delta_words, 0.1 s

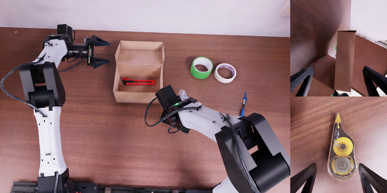R 121 776 283, 13 95 28, 90 1 -43, 67. L -169 717 574, 93 30 19, 20 -88 44, 79. Camera 802, 0 89 45, 100 0 0

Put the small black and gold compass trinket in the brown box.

R right 6 down 7 near 1 tipnear 1 open 1 L right 0 open 1
